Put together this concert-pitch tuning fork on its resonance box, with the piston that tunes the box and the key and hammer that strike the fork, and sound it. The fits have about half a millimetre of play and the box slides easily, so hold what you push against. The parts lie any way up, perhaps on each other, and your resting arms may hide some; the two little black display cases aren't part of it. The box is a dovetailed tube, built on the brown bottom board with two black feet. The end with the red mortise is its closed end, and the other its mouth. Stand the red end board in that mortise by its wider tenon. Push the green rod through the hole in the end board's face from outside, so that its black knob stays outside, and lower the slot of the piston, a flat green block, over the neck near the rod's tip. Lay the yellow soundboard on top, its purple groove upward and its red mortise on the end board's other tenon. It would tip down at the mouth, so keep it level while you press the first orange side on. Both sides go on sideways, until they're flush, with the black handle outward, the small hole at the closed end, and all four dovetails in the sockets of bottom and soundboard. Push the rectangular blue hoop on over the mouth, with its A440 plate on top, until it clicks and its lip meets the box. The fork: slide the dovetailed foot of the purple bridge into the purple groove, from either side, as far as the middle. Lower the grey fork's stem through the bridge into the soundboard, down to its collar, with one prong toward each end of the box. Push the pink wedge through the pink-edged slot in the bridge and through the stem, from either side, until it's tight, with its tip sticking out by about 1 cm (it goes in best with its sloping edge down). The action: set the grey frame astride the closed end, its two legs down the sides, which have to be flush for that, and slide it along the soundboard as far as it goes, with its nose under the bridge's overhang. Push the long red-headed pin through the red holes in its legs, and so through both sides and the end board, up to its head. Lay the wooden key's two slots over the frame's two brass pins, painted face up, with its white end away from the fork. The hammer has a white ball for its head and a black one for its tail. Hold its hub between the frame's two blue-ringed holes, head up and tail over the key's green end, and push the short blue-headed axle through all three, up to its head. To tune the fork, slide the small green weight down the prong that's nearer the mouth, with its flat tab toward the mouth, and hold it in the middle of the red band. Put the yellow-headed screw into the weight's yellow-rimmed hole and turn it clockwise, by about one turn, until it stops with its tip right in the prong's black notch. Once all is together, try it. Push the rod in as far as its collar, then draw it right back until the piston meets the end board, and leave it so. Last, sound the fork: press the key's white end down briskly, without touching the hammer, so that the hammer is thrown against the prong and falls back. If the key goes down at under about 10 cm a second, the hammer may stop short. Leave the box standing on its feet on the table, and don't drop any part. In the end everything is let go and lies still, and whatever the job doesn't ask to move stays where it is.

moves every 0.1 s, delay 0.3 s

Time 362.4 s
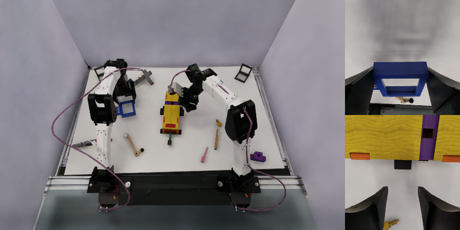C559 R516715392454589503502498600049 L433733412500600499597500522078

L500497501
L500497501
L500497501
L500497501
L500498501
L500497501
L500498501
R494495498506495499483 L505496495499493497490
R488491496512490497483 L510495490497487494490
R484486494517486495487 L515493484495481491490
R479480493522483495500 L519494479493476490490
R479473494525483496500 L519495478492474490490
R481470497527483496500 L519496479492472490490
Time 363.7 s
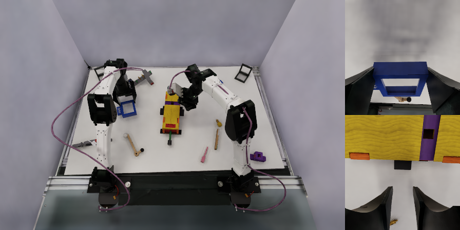C559 R516716392456590503499496600033 L435732411503600498597498526078

R482471499527484496500 L518496481491472490490
R482472499527484496500 L518496481491471489490
R481472498527484496500 L517496482490471489490
R482470497527484497500 L515496481489471490490
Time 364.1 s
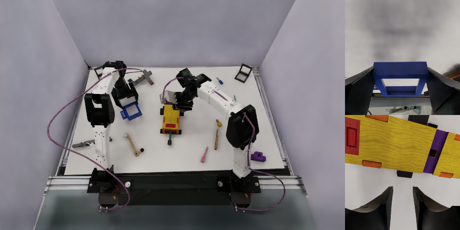C559 R509711387459590512481479596033 L440730404512599493589493545078

R481466496528485497500 L514495482489471490490
R481464495528485498500 L513495482488471490490
R481462493529486498500 L513495482487471490490
R482462492529486498500 L513495483487471490490
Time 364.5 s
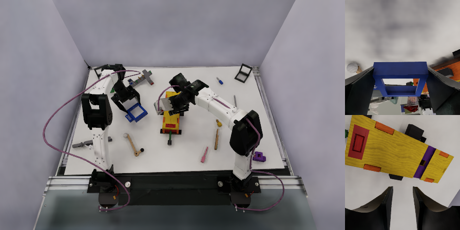C559 R502704383460588524462460583033 L446727398523597489574490566078

R482463491529486499500 L513495482486471491490
R481462490529487500500 L513495481485472491490
R477467488528486502500 L512495482484472491490
R473470487527485504500 L512495482484472490490
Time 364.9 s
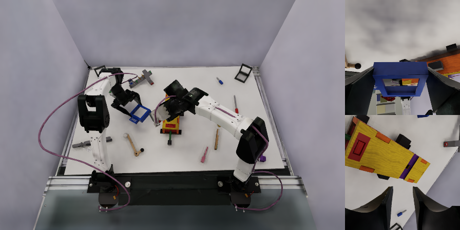C559 R497697378458584535449447568033 L449725392532594486559492580078

R467481485524484507500 L511496482483472490490
R463490485522484510500 L510496482482473491490
R470491491517488510500 L508497488486479492490
R471499495512489511500 L507498490487481493490
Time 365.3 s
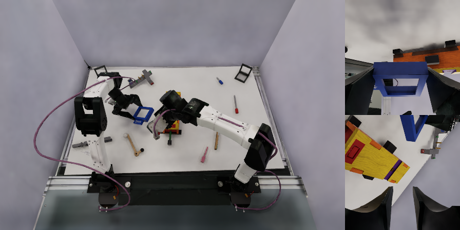C559 R490692372452576543439436546033 L453723386541590484540499592078

R471501498508490513500 L506500490487482493490
R470508496505489514500 L505500488487483494490
R471511493503489513500 L504500489487484494490
R473510492502490512500 L502500493490488495490
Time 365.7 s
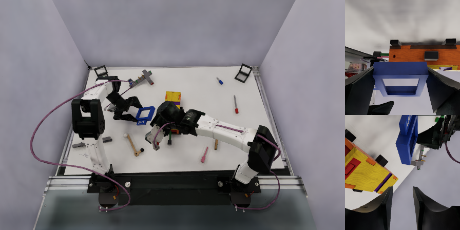C559 R483695367444570544436430530033 L455722383548586482524506597078

R475509492502491511500 L501502496492491496490
R479508492502492510500 L500503497493493496490
R481506492502493509500 L499504496494494497490
R484505494502494508500 L499504495494494497490
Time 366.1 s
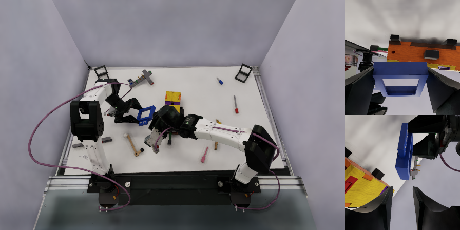C559 R478700366435566539439425525033 L456721380552584482515512598078

R485504494502494507500 L499504496495495497490
R486504494502495506500 L500502498497497498490
R487505494501495506500
R488505494501495506500
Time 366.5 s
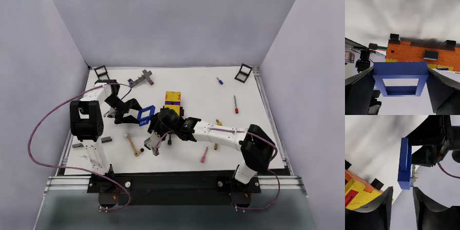C559 R474704364430562535441422522033 L456722379554582481511516598078

R490504495501496505500
R492501496502497504500
R493499498502498504500
R494499498502498504500
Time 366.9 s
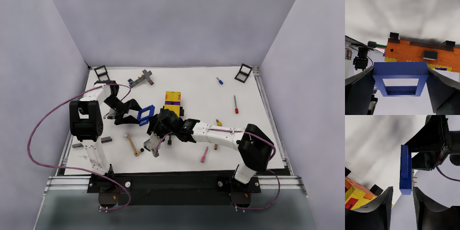C559 R473706363428561533442421521033 L456721380555581481510516598078

R494499498502498503500
R495500498502498503500
R496500498502499503500
R496499498
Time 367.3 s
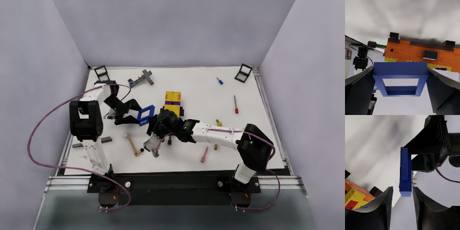C559 R472706363427560532443420520033 L456721380555581481509516598078

R497498499
R498497501
R500498502
hold
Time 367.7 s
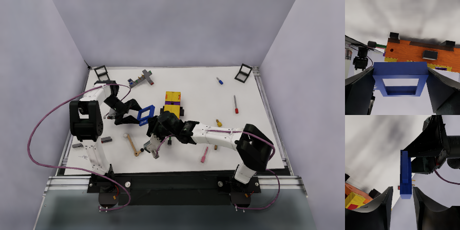C559 R471706362425558532444419518033 L456721380555581481509516598078

hold
hold
hold
hold
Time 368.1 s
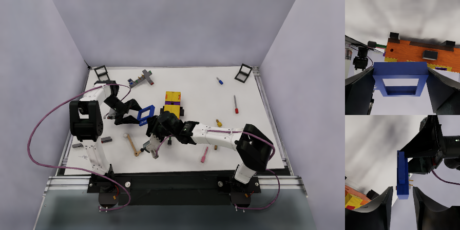C559 R470705362424557532445418517033 L456721380555581481509516598078

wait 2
R495507503499500499500
R489512504
R488511505
R484504506
R482495507501500503500 L501498499
R481494508502500504500 L503497498498499498490
R481495506502500504500 L504496497497499497490
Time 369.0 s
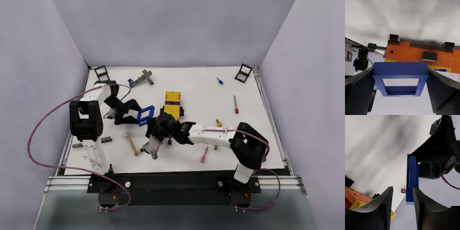C559 R470712363427561531442421519033 L456722380554582482510515598078

R482495505501499504500 L506495496496499496490
R482496504501499504500 L508494494496500496490
R487495502501499503500 L504497497
R488496501
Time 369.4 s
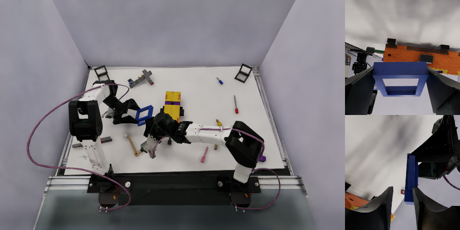C559 R467713365427561532442421519033 L454723381553583483509514599078

R488496502 L498501502
R489496503 L497502502
R491495503 L497502502
R494493503 L497502502
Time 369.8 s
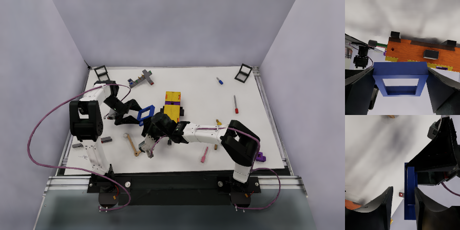C559 R464714365426560531443420518033 L456721379556580481510517598078

R495492503 L498502502
R495492503 L498502502
R495492503 L498502502
R496492503 L498502502
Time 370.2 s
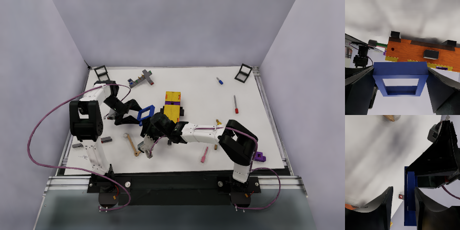C559 R463715365426560531443420518033 L456721379556580480509517598078

R497493502 L498501502
R498495501 L499501501
R500497501 L499501502
L499501502
L499501502
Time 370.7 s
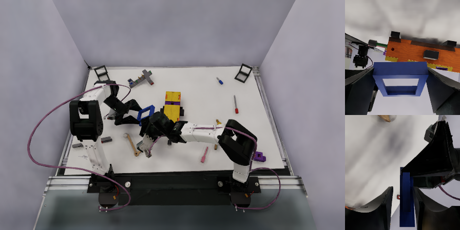C559 R462714366425559531444419517033 L456721379556580480509518598078

L499501502
hold
hold
hold
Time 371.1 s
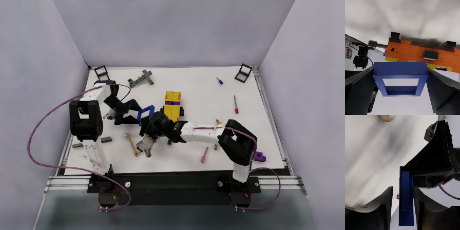C559 R462713366425559531444419518033 L456721379555581480509518598078

R500499500500500500468
R500499500500500500468
R501500499499500500479
R501501499500500499491
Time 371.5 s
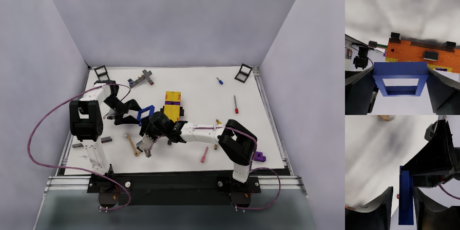C559 R462713366425558531444419518027 L456721379555581480509518598078

R501501499500500499491
R501501499500500499491
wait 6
L500500499500500500516
L500500499500500500516
L500500499500500500515
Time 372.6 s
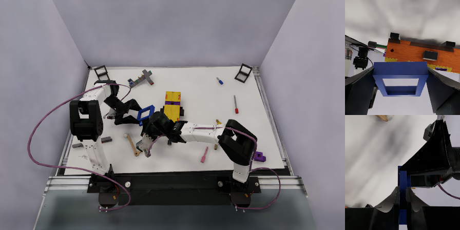C559 R462713366425558531445419518010 L456721380555581481510517598078

R499498500
R497496501
R497495501
R497495501
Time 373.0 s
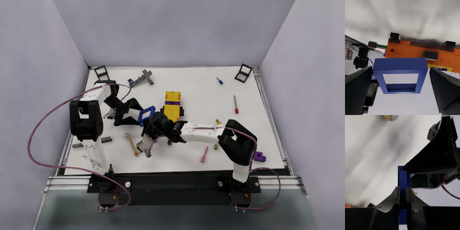C559 R463714366427560531443420520010 L456721380555581481510517598093

R497495501 L493490502
R497495501 L486480504
R497495501 L480470506
R497495501 L474465506
R497495501 L479476499497499500500
R497496500 L486489494494500501500
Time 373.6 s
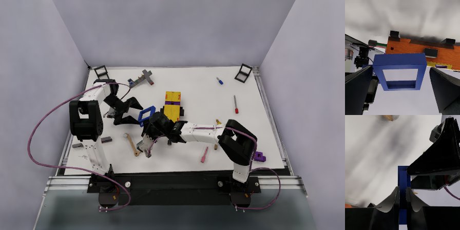C559 R463714366427560531443420520010 L455718381555581482511515598093

R498497500 L493500490493500501500
L495502493495500501500
L495502496496500501500
L495502497497500501500
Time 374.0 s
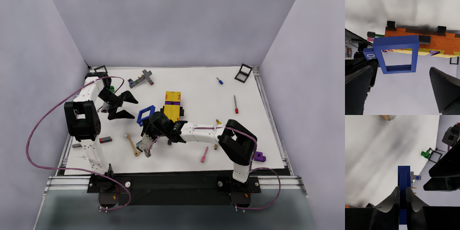C559 R462713366426559532444420519010 L451711383556581484510513599093

L495502497497500501500
L496501499
L497500500
L498499501
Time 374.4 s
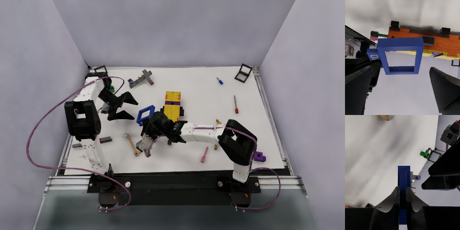C559 R462713366426559532444419519010 L450711382556581481511516598093

hold
hold
hold
hold
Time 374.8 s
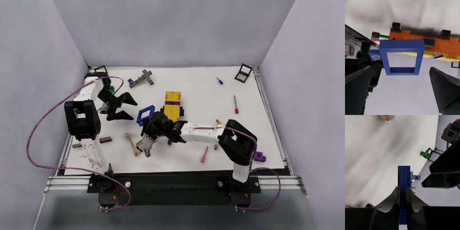C559 R462713366426559532444419519010 L449711382555581480510517598093

R507491509493502502491
R514482518487505504491
R521473525481507506491
R529469528476510507491
R526480518479507504491
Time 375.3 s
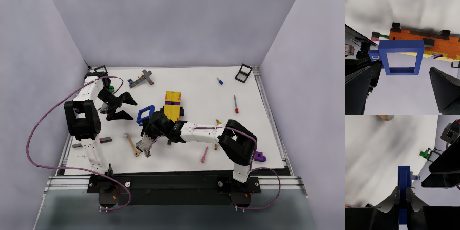C559 R461711366425558530445419520010 L449711382555581480510517598093

R521484514479506505491
R518489514479505505491
R517492516479505505491
R518487526480506506491 L503502499503503503500
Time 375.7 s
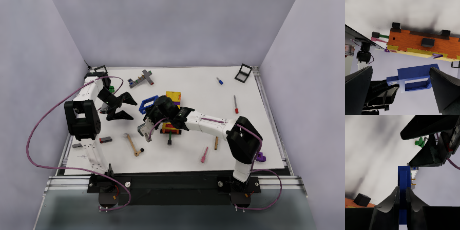C559 R466700376422555530455417533010 L449711382555581480510517598093

R517489529481506507491 L506505498506507505500
R514493529480505507491 L508507497508511507500
R514499532481505507491 L511508497511514508500
R514503533481504506491 L513507496512516509500
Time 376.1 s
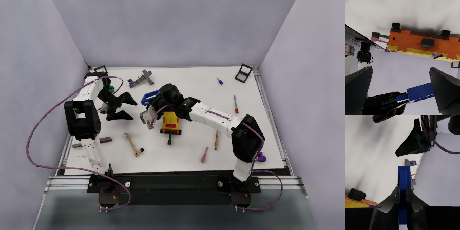C559 R470691384419551529464418544010 L449711382555581480510517598093

R514503533482504507491 L512507496513516509500
R515501534482504507491 L510506497513515509500
R516500534483503508491 L509504497514515509500
R517500534483503508491 L509503496514515509500
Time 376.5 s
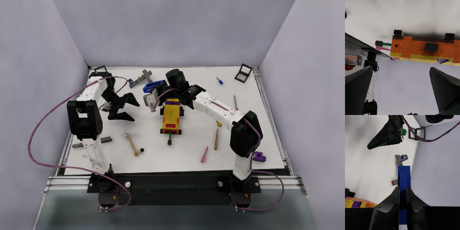C559 R474682397415544530477419554010 L452714381546586480522511597093

R520506535481503508491 L509502496514515509500
R522511536479502508491 L510502497515516509500
R522516534478502508491 L509503498515515509500
R523528531473501507491 L510503499516517510500
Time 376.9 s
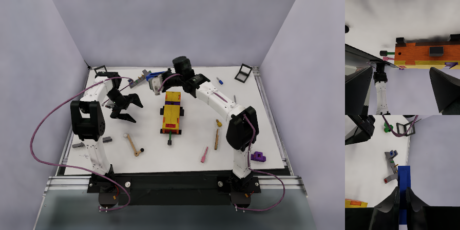C559 R477675408413538531487420559010 L454716381538591482533505594093

R522539528469501506491 L511503501518518511500
R515538516473499504491 L508501502515514509500
R515546511471499503491 L509500502516515509500
R514551506469499503491 L509500504517516509500
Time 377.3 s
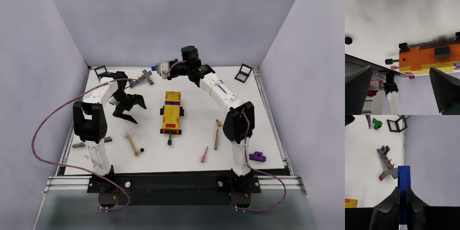C559 R484674421411532531497427568010 L457718381529595487546499589093

R515553507466499504491 L511499504520519511500
R519559510464500504491 L513498505522520512500
R521562507462501503491 L515496507523521512500
R521562503462500504491 L514494509523520512500
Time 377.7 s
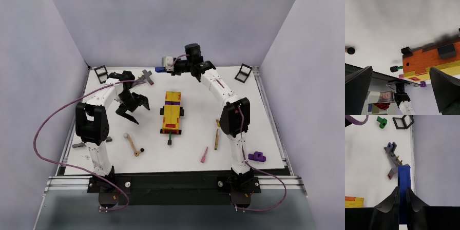C559 R487682428409533525501442582010 L460719381519598494560493580093

R520559498462500504491 L514493512524519512500
R520555496462500505491 L514492512524519512500
R521555493464500505491 L516490512525519512500
R521555490465500505491 L517487513525519511500
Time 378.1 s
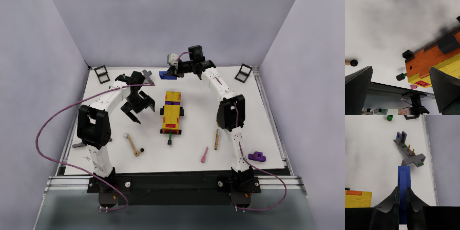C559 R492695433408535519505462592010 L465719381510599505574489566093

R516552483472500504491 L518484513526518511500
R510549478478499503491 L519482514527517511500
R506539479483498502491 L521481513528517511500
R504517484489498503491 L522479513528517510500
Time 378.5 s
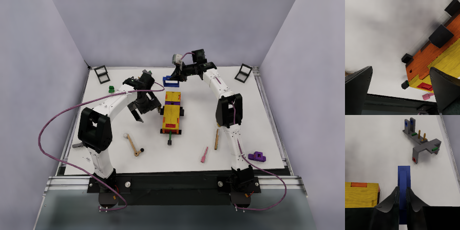C559 R496706435407535513508484598010 L470718382503598521586487549093

R503496491495499504491 L523478513529516509500
R503497491494499503491 L524477513529515509500
R504498489493499503491 L526478512530514508500
R504496489493498503491 L528478511531514508500
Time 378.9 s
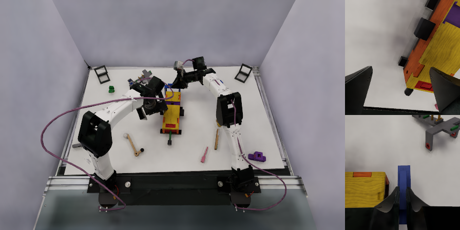C559 R498718432407537509508495600010 L477715382499593538595488530093

R504496490494498502491 L529481509532513507500
R504497493496499502491 L530482508533512506500
R504499495496500501491 L530482506533510504500
R504500497 L530482504533509502500
